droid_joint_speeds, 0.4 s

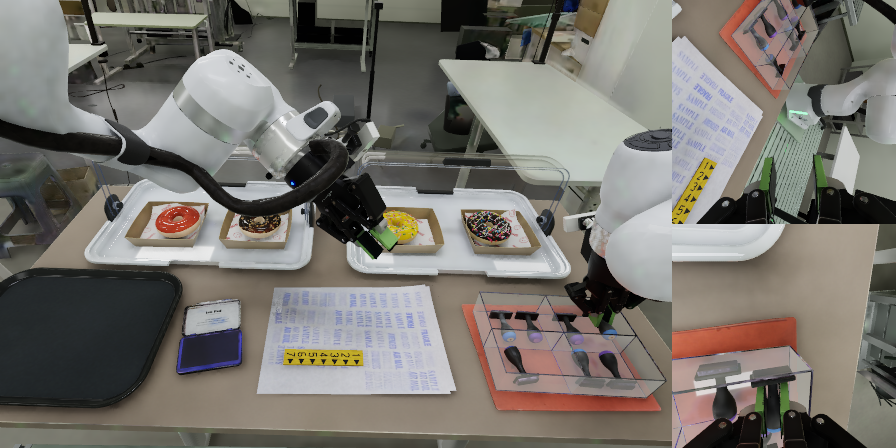R joints 21 -25 -25 -160 -33 133 25, 352 -468 44, -1 -24 -97, -2 -97 24, 14. L joints -23 3 -12 -120 -62 110 36, 343 -69 207, -45 -71 -54, -38 -40 83, 37. Camera -65 3 573, 78 -1 -63, 1 -100 3

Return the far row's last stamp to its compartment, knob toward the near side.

[-0.01, 0.12, -0.02, -0.03, -0.03, 0.15, 0.04, 1.00, 0.00, 0.00, 0.00, 0.00, 0.00, 0.00, 0.00, 0.57]
